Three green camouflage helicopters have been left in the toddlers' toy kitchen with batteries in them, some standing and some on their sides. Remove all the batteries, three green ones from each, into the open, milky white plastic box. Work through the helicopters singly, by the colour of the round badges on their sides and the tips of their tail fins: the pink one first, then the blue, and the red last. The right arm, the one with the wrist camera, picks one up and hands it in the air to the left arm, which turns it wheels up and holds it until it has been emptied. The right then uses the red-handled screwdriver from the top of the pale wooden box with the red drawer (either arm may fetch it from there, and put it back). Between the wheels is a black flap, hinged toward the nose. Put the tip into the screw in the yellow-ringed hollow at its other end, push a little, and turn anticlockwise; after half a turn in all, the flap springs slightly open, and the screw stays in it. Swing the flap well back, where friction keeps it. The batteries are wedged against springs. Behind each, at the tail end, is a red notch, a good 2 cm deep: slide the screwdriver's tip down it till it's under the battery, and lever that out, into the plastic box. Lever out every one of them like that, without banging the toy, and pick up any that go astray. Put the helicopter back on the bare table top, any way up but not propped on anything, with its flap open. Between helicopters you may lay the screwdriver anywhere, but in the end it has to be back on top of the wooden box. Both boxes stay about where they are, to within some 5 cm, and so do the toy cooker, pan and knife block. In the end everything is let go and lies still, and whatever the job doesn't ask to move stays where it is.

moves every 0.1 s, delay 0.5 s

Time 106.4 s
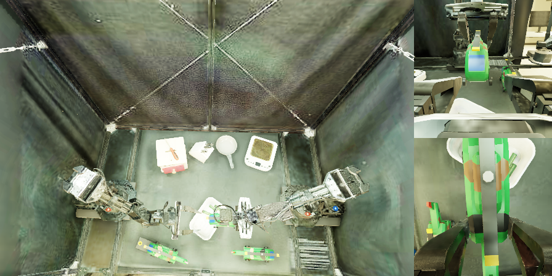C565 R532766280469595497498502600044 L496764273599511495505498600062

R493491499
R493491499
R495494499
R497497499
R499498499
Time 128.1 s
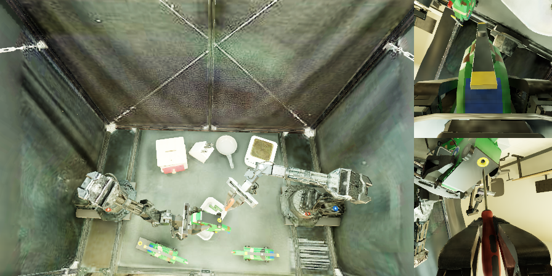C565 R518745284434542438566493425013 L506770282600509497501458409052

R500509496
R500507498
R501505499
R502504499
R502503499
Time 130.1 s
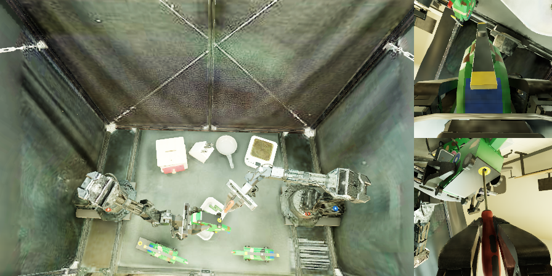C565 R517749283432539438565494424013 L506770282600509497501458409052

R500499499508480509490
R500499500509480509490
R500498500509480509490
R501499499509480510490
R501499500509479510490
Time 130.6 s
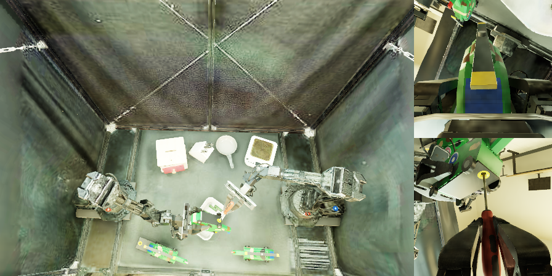C565 R518751281435536433572501431013 L506770282600509496501458409052

R501498500509479510490
R501498500510479510490
R501499500510480510490
R501499499510479510490
R501499498510479510490
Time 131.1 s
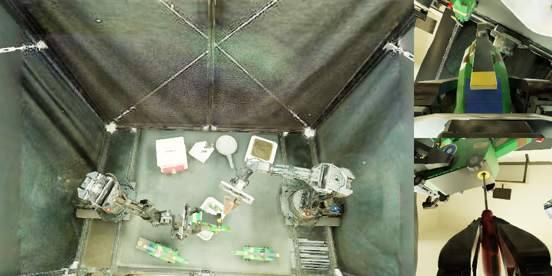C565 R519751281452537420588521457013 L506770282600509496500458409052

R501499498510479510490
R501499498510479510490
R501498499510479510490
R501498499510479510490
R501499499510479510490
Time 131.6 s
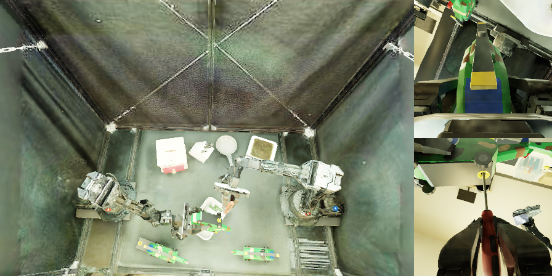C565 R521752281471542414592538488013 L506770282600509497501458409052

R501498499510479511490
R502499499510479511490
R502498499510479511490
R502498498510479510490
R501498499511479510490
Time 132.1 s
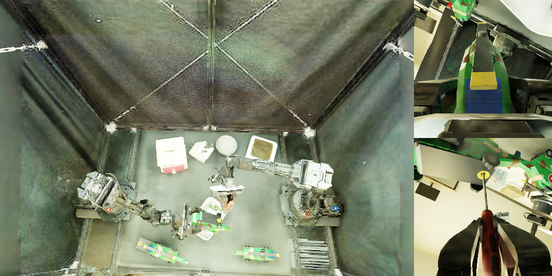C565 R523753282491550414583552521013 L506770282600509497501458409052

R501498499511479510490
R501499499511479510490
R502498499510479510490
R502498499510479511490
R501498500510479511490
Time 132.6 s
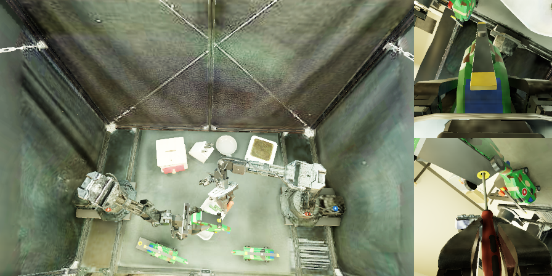C565 R524754283507561421563559551013 L506770282600509497501458409052

R501497500511480510490
R500497500511480510490
R500498501510480511490
R499497501510480511490
R499496501510480511490
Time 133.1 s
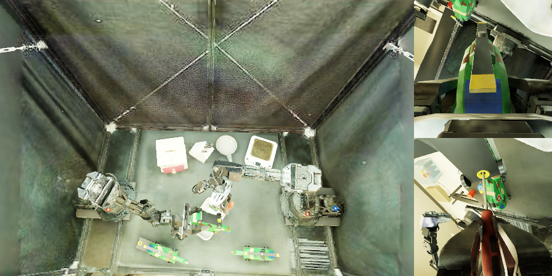C565 R525756284519573434533558574013 L506770282600509497501458409052

R499496501510480512490
R499495501510480512490
R498493501510481513490
R498492500510481514490
R497492500510481514490
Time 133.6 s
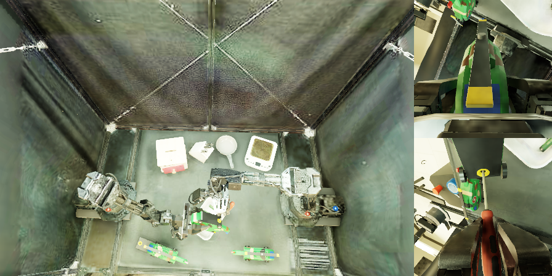C565 R525757286526584452499550587013 L506770282600509497501458409052

R497492500509481514490
R498492500509481514490
R498492499509480514490
R499492499509480513490
R499492499509480513490
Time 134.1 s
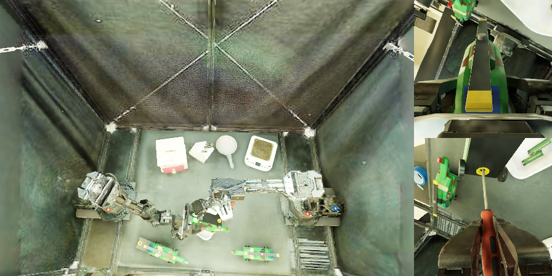C565 R525759288525593472465535587013 L506770282600509497501458409052

R499493499509480513490
R499493498508480513490
R499493497508480513490
R499493497508480513490
R500493497508480513490
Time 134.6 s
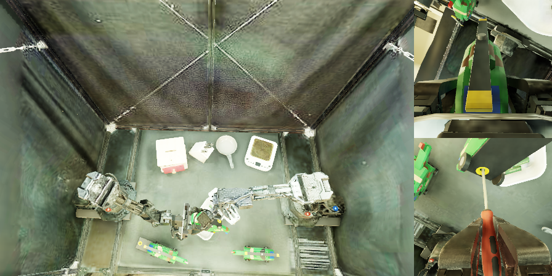C565 R523759290515598491436517575013 L506770282600509496500458409052

R500493496508480512490
R500494496509480512490
R500495495506486508490
R501495495502493505490
R501495495500497503490
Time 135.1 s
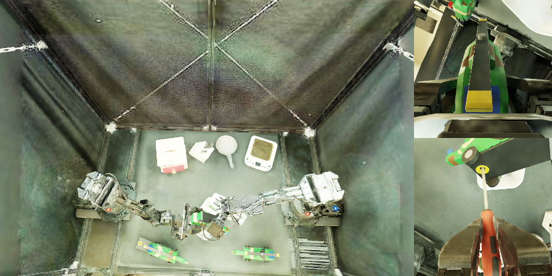C565 R521758292499600506415496553013 L506770282600509496500458409052

R501495495
R501495495
R501495495
R501496495
R501497496
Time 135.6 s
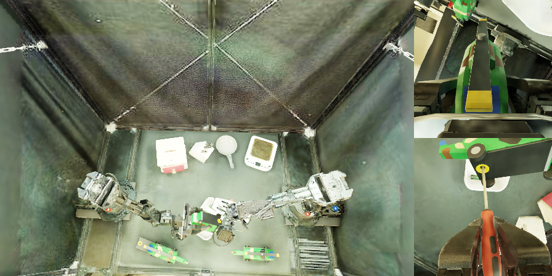C565 R519758292487598513408483534013 L506770282600509496500458409052

R500498497
hold
hold
hold
hold
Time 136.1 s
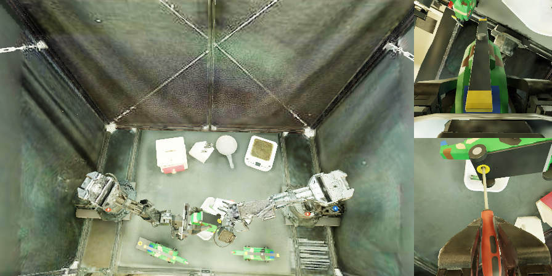C565 R520757292485598513407482533013 L506770282600509496500458409052

hold
R505488506
R510476512
R512478512495506500490
R510486512491512500490
R508495509488516500490
R507500509487518500490
R507504511487520500490 L499501496
R507505511486520500490 L499500496
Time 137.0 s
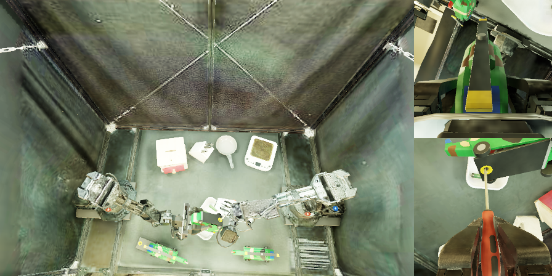C565 R522753292485598512407482532013 L506770282600509496500458409052

R506506509486520500490 L499500496
R506507509486520500490 L499499497
R507507508486520500490 L500500498
R507507507486520500490 L500500498
R506506507486520500490
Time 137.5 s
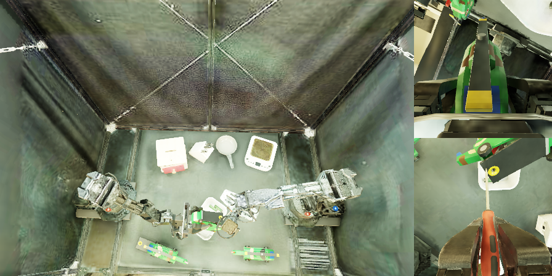C565 R527752292486599495416491553013 L506770283600509498502458409052

R506507506486521499490
R506508505486520499490
R506507504486520499490
R506507504486520500490
R505507504486521500490
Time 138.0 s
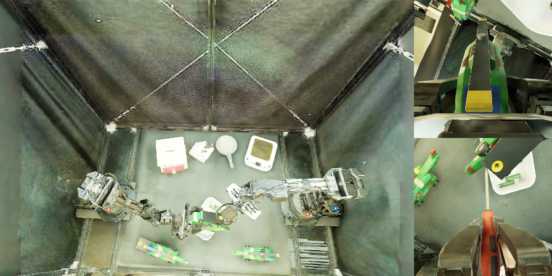C565 R532755290483596477433505574013 L506770282600509497501458409052

R505507503486520499490
R504508503486520499490
R504507502486520499490
R504507502485520499490
R504507501485520499490
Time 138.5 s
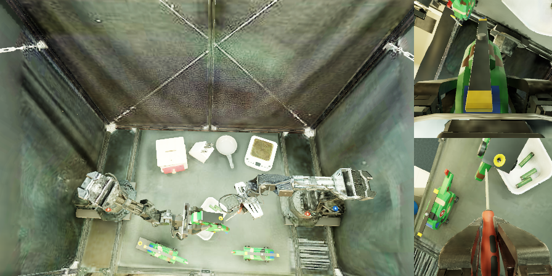C565 R536757287475589462455524586013 L506770282600509497501458409052

R503507501486520499490
R502507500486520499490
R502507500485520498490
R501508500485519499490
R501510500484518500490
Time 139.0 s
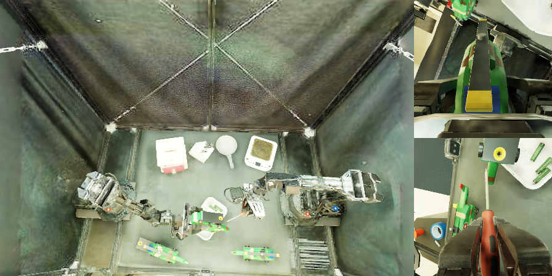C565 R540758283463579451478544587013 L506770282600509497501458409052

R498512500485516502490
R497514502486513503490
R497514503488510503490
R497511505493507501490
R497510505494507500490
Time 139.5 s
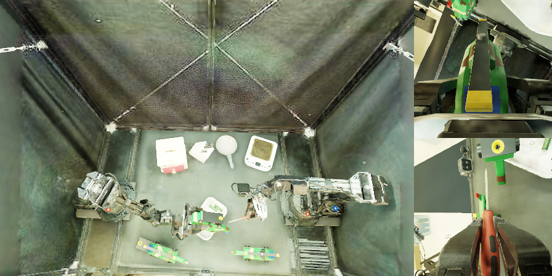C565 R542760278450567446500563578013 L506770282600509497501458409052

R497510504493507501490
R497512503492507502490
R497513502492507502490
R497511504494506500490
R498509505497504499490
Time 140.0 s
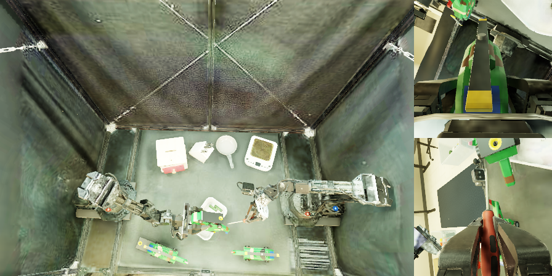C565 R541762275439554442506576565013 L506770282600509497501458409052

R498508505499503498490
R498507505500502498490
R498507505
R499508505
R499506504
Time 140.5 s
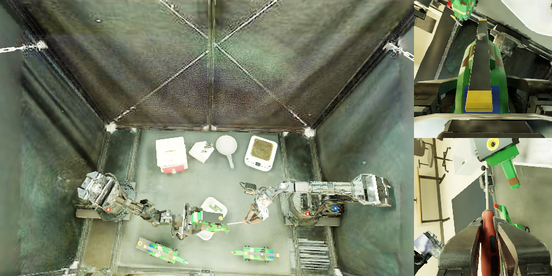C565 R541764273432544441506583556013 L506770282600509497501458409052

R499503504
R499502503
hold
hold
hold
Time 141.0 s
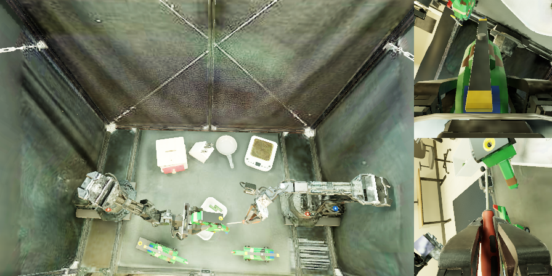C565 R540765274432545442507583555013 L506770282600509497501458409052

hold
hold
hold
hold
R494505498501500506490
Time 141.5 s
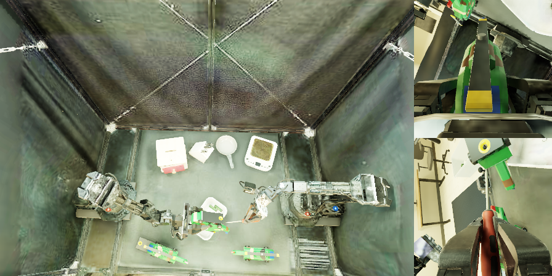C565 R540766274432545442508583555013 L506770282600509497501458409052

R489511496501500513490
R486508497500501509490
R486500499498501503490
R490490503
R493481506499499500490
R495475510500499499490
R496472513501498499490
R494468516501497499490
R491464519501497498490
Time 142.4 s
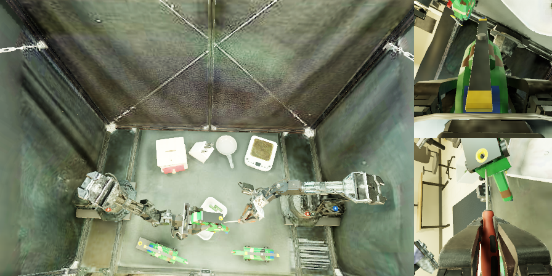C565 R536769275428539443501582557013 L506770282600509497501458409052

R485459521501497497490
R481458522502497495490
R474460520502496493490
R469461518502495492490
R465467515502495492490
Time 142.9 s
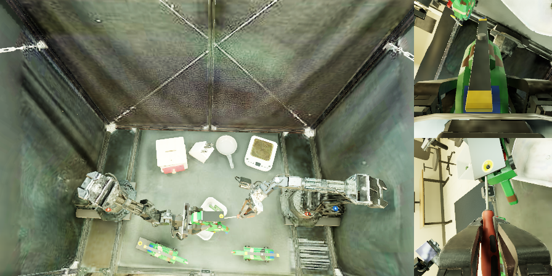C565 R534760279431542441503583555013 L506770282600509497501458409052

R462472513502495492490
R471479508502496495490
R474485503501497496490
R474487500501497495490
R472490497501496495490
